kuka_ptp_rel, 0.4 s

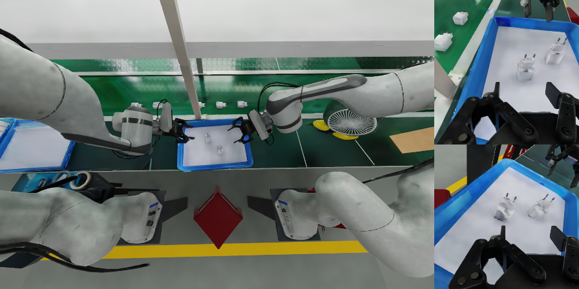R joints 123 -47 -110 -148 30 156 33, 358 -81 97, -22 80 -56, 85 44 29, 72. L joints -25 9 11 -152 -100 130 -26, 384 140 97, 13 -81 -58, -99 -17 2, 72. Camera 70 9 723, 36 -1 -93, -2 -100 0

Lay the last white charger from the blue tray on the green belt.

R: PTP_REL {A1 -1.59, A2 -1.60, A3 2.70, A4 -4.17, A5 6.98, A6 3.59, A7 5.42}
R: GRIP(71.6)
L: PTP_REL {A1 0.05, A2 1.12, A3 -1.33, A4 -1.98, A5 -4.63, A6 -5.01, A7 3.80}
L: GRIP(72.2)
